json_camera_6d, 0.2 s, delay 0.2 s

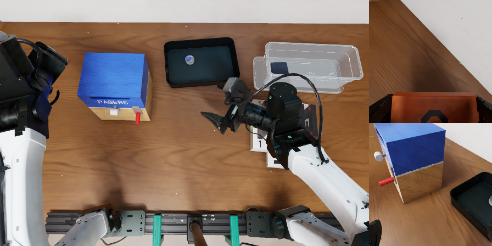R 78 -60 634, -82 -35 45, 50 -82 28, 91. L -336 -148 553, -32 -56 76, 69 -69 -21, 66. Camera 786, 0 -32 -95
{"right": {"position": [0.078, -0.060, 0.634], "rotation": [-0.266, -0.456, -0.849, 0.504, -0.817, 0.281], "gripper": 0.091}, "left": {"position": [-0.336, -0.148, 0.553], "rotation": [-0.646, -0.457, -0.612, 0.691, -0.690, -0.214], "gripper": 0.066}}

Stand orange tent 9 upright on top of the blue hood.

{"right": {"position": [0.078, -0.060, 0.634], "rotation": [-0.265, -0.456, -0.850, 0.505, -0.816, 0.280], "gripper": 0.091}, "left": {"position": [-0.291, -0.145, 0.563], "rotation": [-0.407, -0.486, -0.774, 0.873, -0.456, -0.173], "gripper": 0.061}}
